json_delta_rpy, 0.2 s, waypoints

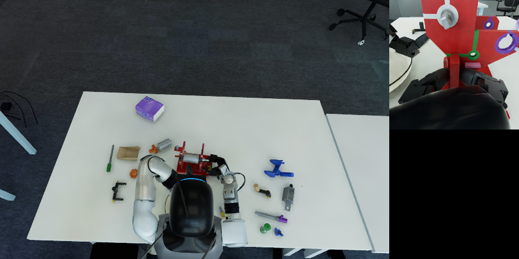R 321 -56 58, 10 96 -25, 99 -10 1, 11, tips -13 76 126, -13 96 125, -50 43 60. L 274 10 128, 97 -9 24, 24 -3 -97, 52, tips 11 50 126, 12 112 133, 45 40 55. Camera -152 3 1053, 56 -1 -83, 2 -100 3

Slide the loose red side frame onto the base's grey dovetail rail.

{"right": {"position": {"x": 0.1, "y": 0.1, "z": -0.2}, "rotation": {"roll": -0.1, "pitch": 0.0, "yaw": -0.1}, "grip": 0.36, "thumb": {"thumb_x": 0.0, "thumb_y": 0.2, "thumb_z": -0.1}, "index": {"index_x": 0.0, "index_y": 0.2, "index_z": 0.1}}, "left": {"position": {"x": -2.0, "y": -4.1, "z": 0.1}, "rotation": {"roll": -1.1, "pitch": 0.6, "yaw": -0.5}, "grip": 0.61, "index": {"index_x": -0.2, "index_y": -0.8, "index_z": -0.1}}}
